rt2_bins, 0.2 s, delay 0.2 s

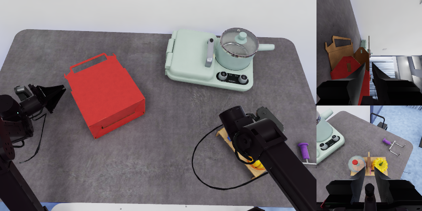R 249 -329 175, 34 -55 -77, -85 -53 0, 25. L 466 322 121, 60 -80 0, 0 0 100, 18. Camera 0 2 850, 48 -4 -88, -2 -100 3

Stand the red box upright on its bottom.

0 131 123 121 128 128 128 182 134 119 128 128 129 127 207
